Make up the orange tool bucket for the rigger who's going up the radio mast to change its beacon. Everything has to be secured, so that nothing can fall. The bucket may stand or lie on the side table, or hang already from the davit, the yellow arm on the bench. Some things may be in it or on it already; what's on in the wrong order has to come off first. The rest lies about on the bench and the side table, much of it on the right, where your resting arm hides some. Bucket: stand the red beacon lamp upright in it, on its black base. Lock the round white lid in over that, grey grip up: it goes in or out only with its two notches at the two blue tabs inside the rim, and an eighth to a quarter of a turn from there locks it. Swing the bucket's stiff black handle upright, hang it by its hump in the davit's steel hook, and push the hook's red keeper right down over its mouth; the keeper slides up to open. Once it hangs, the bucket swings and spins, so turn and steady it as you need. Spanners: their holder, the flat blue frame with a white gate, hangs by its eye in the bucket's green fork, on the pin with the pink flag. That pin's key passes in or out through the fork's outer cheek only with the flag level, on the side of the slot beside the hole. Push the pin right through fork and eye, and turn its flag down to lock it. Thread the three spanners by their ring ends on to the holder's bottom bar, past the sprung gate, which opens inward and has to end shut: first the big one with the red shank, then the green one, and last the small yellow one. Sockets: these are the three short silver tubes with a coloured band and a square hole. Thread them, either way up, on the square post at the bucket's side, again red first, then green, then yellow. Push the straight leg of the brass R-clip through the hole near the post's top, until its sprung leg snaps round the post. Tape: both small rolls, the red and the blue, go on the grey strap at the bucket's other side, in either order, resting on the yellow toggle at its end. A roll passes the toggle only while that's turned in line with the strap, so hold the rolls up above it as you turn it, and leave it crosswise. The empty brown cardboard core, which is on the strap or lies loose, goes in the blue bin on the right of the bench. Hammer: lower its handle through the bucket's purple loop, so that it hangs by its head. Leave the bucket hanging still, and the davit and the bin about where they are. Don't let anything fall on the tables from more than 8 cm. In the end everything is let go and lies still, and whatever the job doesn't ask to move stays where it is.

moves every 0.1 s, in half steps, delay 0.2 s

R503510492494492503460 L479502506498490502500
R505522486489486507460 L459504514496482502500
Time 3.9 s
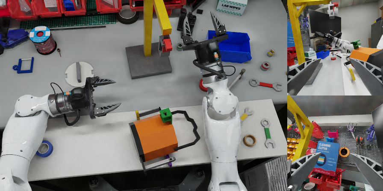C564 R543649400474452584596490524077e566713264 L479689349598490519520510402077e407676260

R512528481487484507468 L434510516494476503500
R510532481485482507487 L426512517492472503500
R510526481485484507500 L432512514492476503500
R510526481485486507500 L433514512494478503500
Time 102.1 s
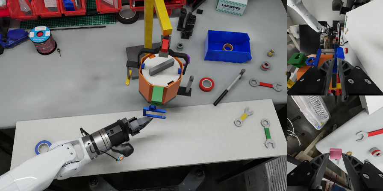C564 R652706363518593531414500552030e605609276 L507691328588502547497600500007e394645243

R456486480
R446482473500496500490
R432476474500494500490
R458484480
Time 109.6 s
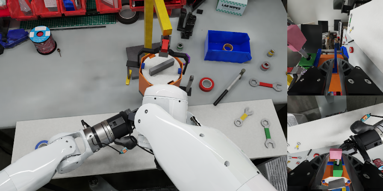C564 R509665314502594534401497515030e552578227 L510680332588502548497600501007e395642243

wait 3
R500502502498500500490 L500502502
R500504502 L500504502500502498494
R501504506
R501502508 L502504500
R503502512
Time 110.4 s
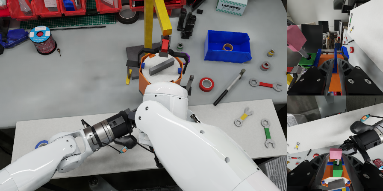C564 R509665314502594534401497515030e552578228 L510681332588501548498600502007e395642243

R503502516
R504502518
R504500520
R502500518e506498525
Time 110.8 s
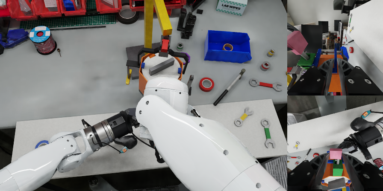C564 R509665317502594534401497515030e552577231 L510681332588501547498600502007e395642244

R503502516e506498523
R503502514
R503500514
R503500514
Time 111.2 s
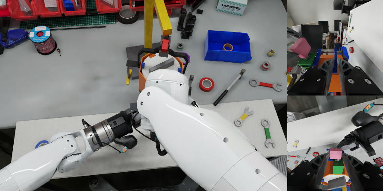C564 R510665321502594534401497515030e552577234 L510681332588501547498600502007e395642244

R503500514
R501500508
R502500504
hold
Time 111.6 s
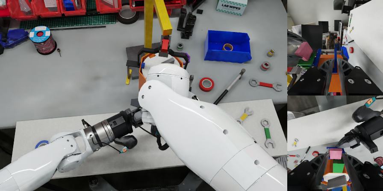C564 R510665323502594533401497515030e552577236 L510681332588501547498600502007e395642244

hold
R502502500501500510490
R502504500502500518490
R506504499503500528490 L502500498
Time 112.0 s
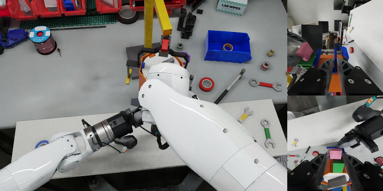C564 R510666323497594534401492514030e556577235 L510681332588501547498600502007e395642244

R506506499505500535490 L502500498500498502494
R508506497505500537490 L504500498
R506504497505500537490 L504498496500498500494
R506504497505500537490 L504498498
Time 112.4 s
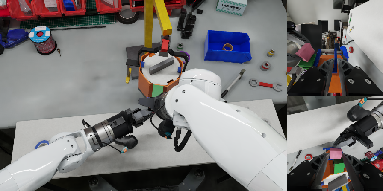C564 R510666324477590537405470512030e568577234 L510681332588502548497600501007e395642244

R506506497503498536490e594518504 L502500496500498500494
R504506496503498536490e596526509 L502500498
R502506496503500538490 L502500498500498500494
R504506496503500538490 L504498498
